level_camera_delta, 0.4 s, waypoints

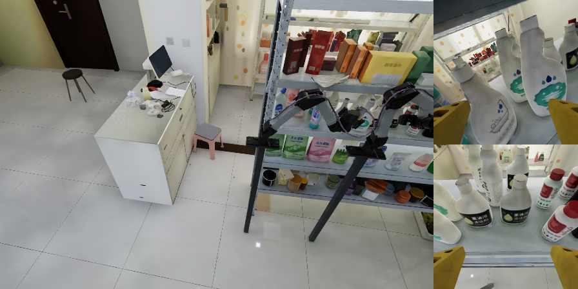R 1143 852 1108, 12 50 86, 99 1 -14, 94. L 839 861 1179, 59 5 81, 75 33 -57, 87. Camera 1031, 0 69 72, 100 0 0

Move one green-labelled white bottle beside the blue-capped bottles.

R500500500500500500501 L526499512497498495501
